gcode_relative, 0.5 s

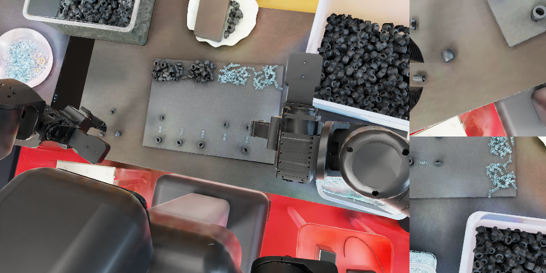R 271 -214 181, 20 2 -98, 6 -100 0, 94. L 193 256 51, 0 0 -100, -92 38 0, 26. Camera 181 -170 850, 7 18 -98, 19 -97 -16

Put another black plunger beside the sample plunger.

T2 G91 G1 X-0.2 Y7.8 Z-3.2 A0.1 B0.1 C-1.3 S25.9
